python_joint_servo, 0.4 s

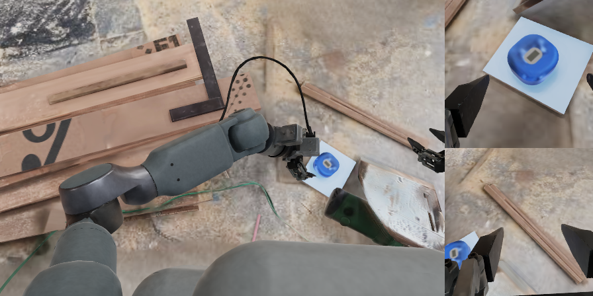R joints -40 3 -48 97 70 15 -6, 408 -400 232, 69 33 -64, 43 -90 0, 60. L joints 31 -75 41 -69 -9 21 36, 370 -175 93, 0 -66 -75, -100 0 0, 90. Camera 101 59 1191, 25 1 -97, 5 -100 0
right.servo_j([-0.690, 0.047, -0.841, 1.700, 1.228, 0.268, -0.100])
right.gripper.move(0.060)
left.servo_j([0.537, -1.311, 0.721, -1.201, -0.149, 0.365, 0.631])
left.gripper.move(0.090)

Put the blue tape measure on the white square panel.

left.servo_j([0.529, -1.203, 0.694, -1.362, -0.171, 0.420, 0.662])
